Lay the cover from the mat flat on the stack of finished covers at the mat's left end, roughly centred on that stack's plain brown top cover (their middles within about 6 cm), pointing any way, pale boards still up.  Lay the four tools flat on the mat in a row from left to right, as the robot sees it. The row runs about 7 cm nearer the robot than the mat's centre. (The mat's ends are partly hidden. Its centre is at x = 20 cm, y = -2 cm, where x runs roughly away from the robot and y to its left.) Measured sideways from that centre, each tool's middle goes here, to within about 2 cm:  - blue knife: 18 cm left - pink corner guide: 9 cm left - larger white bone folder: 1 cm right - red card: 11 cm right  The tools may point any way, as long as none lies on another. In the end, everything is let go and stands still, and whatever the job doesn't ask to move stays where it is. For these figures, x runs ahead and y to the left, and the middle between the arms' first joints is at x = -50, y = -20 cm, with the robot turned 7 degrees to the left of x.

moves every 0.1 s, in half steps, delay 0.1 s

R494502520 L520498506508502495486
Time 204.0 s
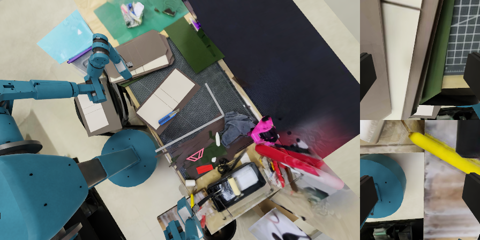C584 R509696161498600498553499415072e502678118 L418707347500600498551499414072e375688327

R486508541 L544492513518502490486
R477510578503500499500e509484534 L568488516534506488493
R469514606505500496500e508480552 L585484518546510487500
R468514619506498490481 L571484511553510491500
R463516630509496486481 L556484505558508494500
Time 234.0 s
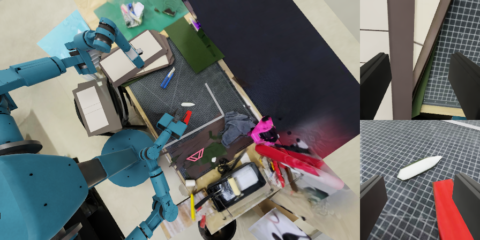C584 R502703286543556571586499448055e485679161 L439692358508599507564500423047e371658357

R504498482
R502500497
hold
hold
R504500490e505500492
R515504469499506497500e518496478
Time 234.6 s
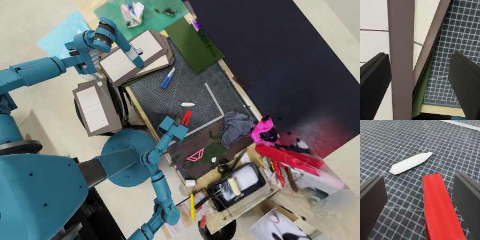C584 R503703283543556571586499448055e487680157 L439692358508599507564500423047e371658357

R529512438498516499500e531490463
R539516409497520498500e543484447
R546518385497524498500e550478432
R551520367497528498500e552474424
R550520357499530497500e548470419
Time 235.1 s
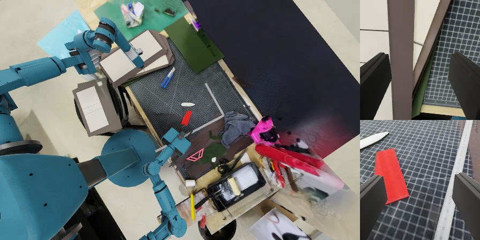C584 R512707260555557561575498434055e497676144 L439692358508599507564500423047e371658357

R545518353501530498500e545468417
R539514359500528500500e536470424
R531508375500524500500e528474433
R522506405503520499500e519478448
R513504442503512499500e510486469
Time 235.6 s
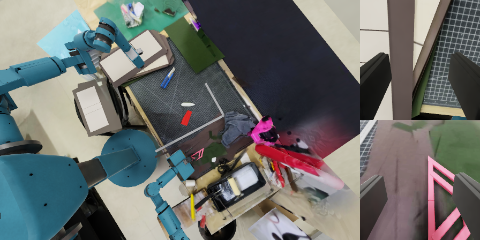C584 R522711225569556546556499417055e506669126 L439692358508599507564500423047e371658357

R505502477e504494486
R500500496
hold
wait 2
R507510504499498502500 L517504487
R512522507499494502500 L535508475
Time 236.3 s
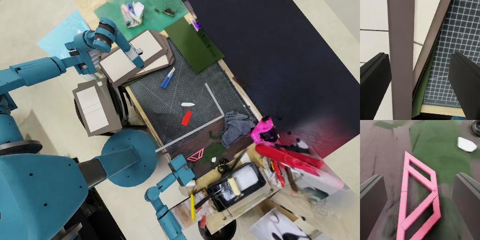C584 R523711220571555544553500415055e507668122 L439692358508599507564500423047e371658357

R510522504e479534480 L565514449500510496500
R504518498e473546483 L589518430503518492500
R499516494 L600522419504526486494
R500504500 L606522413506532483494
L606524413507536481500
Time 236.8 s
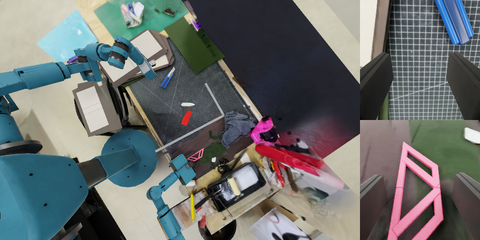C584 R524716220569556545555500416055e504673118 L460696342517598507552497415043e383659347

Re483524497 L607524412507538481500e543518442
Re480528494 L605524412507538481500e542518441
R497504498 L606524411506538480500
L606526413507536481500
L606526413508534484500
